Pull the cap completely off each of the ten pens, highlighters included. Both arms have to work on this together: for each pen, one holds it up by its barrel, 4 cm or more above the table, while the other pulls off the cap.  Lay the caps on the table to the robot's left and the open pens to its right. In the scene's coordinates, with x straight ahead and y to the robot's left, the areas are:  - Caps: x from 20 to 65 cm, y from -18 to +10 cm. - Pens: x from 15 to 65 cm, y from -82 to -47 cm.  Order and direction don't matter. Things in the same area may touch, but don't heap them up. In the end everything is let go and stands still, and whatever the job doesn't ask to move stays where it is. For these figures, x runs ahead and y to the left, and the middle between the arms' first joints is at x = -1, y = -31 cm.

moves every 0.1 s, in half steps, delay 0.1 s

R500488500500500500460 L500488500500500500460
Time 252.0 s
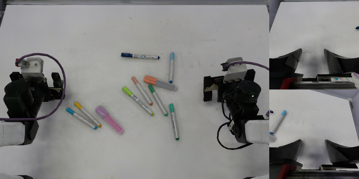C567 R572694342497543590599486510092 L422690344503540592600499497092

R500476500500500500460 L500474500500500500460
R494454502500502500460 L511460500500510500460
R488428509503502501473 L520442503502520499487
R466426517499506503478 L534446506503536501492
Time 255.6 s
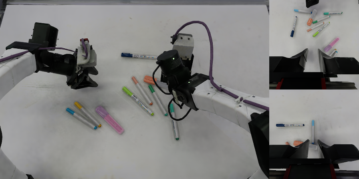C567 R531686350510561578599499488028 L468677339584554504505500400042

L515480490496506489500
L514482492496506489500
L510486494497504493500
L505494496
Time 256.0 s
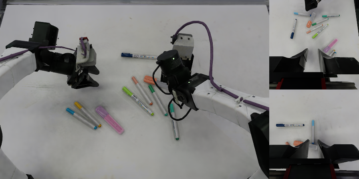C567 R531686350510561578599499488028 L470675338586551502503499400042

L500500496
hold
hold
hold
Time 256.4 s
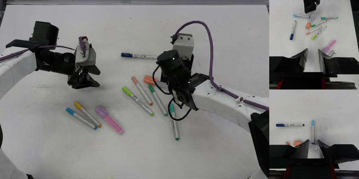C567 R531686350510561578599499488028 L470675337587549501502498400042

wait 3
R500512506
R499522513
R497536520
R497540527
R494530530506498504500
R495520527508498505500
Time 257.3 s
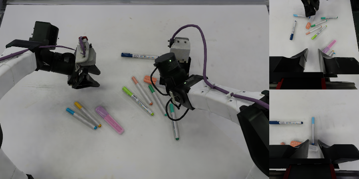C567 R531693350511564576599496489028 L470675337587549501502498400042

R498512524509498507500
R502510521508500505500
R505514513506500504500
R507518508
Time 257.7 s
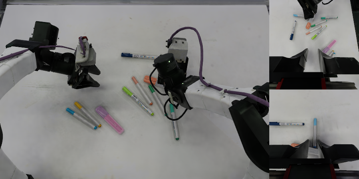C567 R529695353509562578599498490028 L470675337587549501502498400042

R510522503
R510524503
R511524500
R511518502
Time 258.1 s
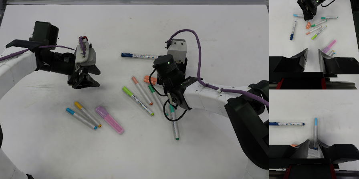C567 R529698354508562578600499490028 L470675337587549501502498400042

R511512500
R511508500
R513508499
R513508499
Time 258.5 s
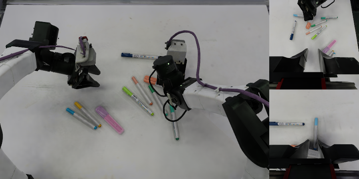C567 R529698354508561579600499490028 L470675337587549501502498400042

R513510499
R512508498
R509508496
R507508495
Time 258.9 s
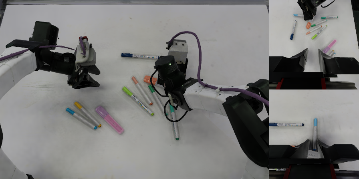C567 R529699354508560579599500490028 L470675338587550501502498400042

R506508493
R506508493
R503508492
R503508492
R503508492
R504508494
R504508494
R504508494
R503508492497500499472
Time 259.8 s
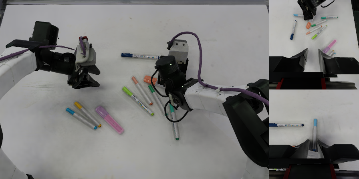C567 R530699355508560580599501490028 L470675338587550501502498400042

R504506494497500499472
R500506494497500499482
R495506493496498501490
R495506493496498501490
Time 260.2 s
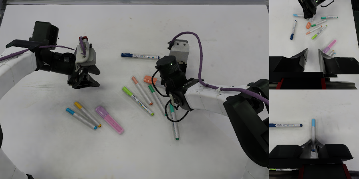C567 R531699355509560580599499489011 L470675338587550501502498400042

R495506493496498501490
R497492493
R498480494
R498452494
R497424497
R494400502
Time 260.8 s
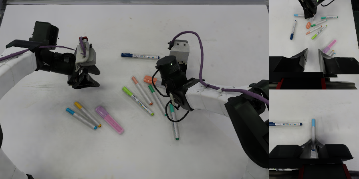C567 R531698353509562578599498490011 L470675338587550501502498400042

R489378515508500503490
R480376527515490507490
R472378532521480511490
R466396530524466512490
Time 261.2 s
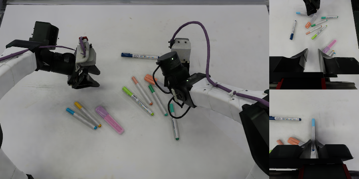C567 R532693348508569572600495493011 L470675337587550501502498400042

R464410529523456510490
R465424526523450510490
R462428525526446512490
R458424529528444513490
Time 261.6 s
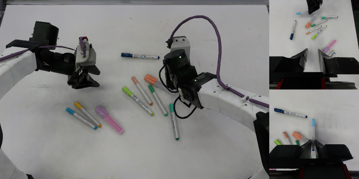C567 R530690346496571570600497509011 L470675337587550501502498400042

R453418533531442514490
R450412536534440515490
R449414534534440517490
R453416533532440516490
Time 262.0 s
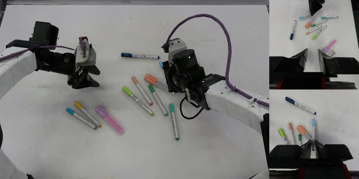C567 R528691343474573563593501537011 L470675337587550501502498400042

R454416530532440516490
R453416529534438515490
R453416529534438515490
R454416526531438514490
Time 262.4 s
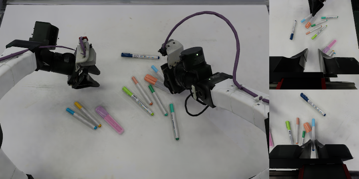C567 R525690341455572553580506560011 L470675337587550501502498400042

R455418528531438514490
R454418530531438514490 L513500499
R454424530531438514490 L525500497
R455436523527436513490 L551502493
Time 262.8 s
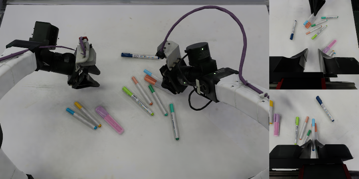C567 R521687338439569540561508579011 L470675337587550501502498400042

R456442519526436512490 L574500491500502500500
R454444513524438512490 L586498495
R455444511524442512490 L582492503
R457446512524452512490 L559492509504496499500
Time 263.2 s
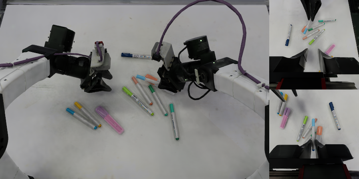C567 R518686336429567522537510592011 L481677334587550497498497400042

R460448513524458512490 L548494514504494499500
R463450514523462510490 L538498515502494499500
R464450518523466510490 L537504514
R465450520523470510490 L534508511
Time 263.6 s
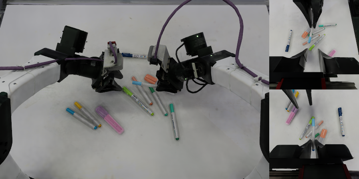C567 R516685334425566509521510597011 L489676334587549498499498400042

R465452520522474513490 L530508510
R465454522522480513490 L519504512
R466454524522482513490 L516502513
R465454526521482511490 L518502513
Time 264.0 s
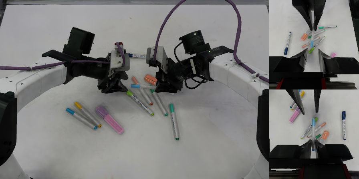C567 R515684332424565502512511599011 L493678334587549498499497400042

R463452527524480512490 L521504509
R463454527524480512490 L524504508
R467456525522482513490 L519502510
R470456528521486511490 L513502512
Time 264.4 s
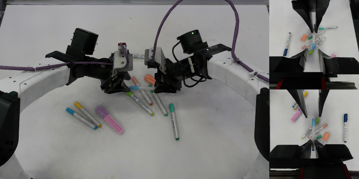C567 R514684331424565498506510599011 L495678334587550498499497400042

R470456533521490511490 L507500512
R472456532521492511490 L505498513
R470456533522492513490 L504498511
R473460532519494512490 L504498511
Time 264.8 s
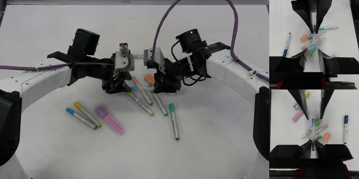C567 R513683332423564497503509600011 L495679334587550498499497400042

R481472524516496509490 L506498510
R491482516510498505490 L505496509
R497492508505500502490 L505494507
R498494505 L504492505
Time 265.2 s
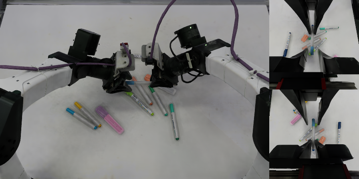C567 R510679335421561499501503600011 L496679335587550499500497400042

R499496503 L502492506
L501492504
L501494502
hold
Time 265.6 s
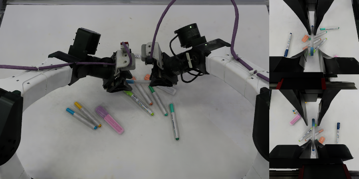C567 R510679335421561499500501600011 L496679335587550499501497400042

hold
hold
L500498500502500499460
L500498500502500499460
L500498500502500499470
